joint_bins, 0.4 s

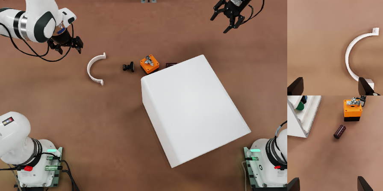R joints 4 26 4 -96 30 103 -127, 576 -322 207, -31 48 -82, 84 55 0, 89. L joints 40 -4 -58 -138 -4 136 -15, 464 386 176, 1 -1 -100, 2 -100 1, 86. Camera -112 18 1019, 38 2 -93, 0 -100 -2

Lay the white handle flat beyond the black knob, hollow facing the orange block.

128 128 128 128 128 128 128 255 128 122 130 128 121 124 135 255
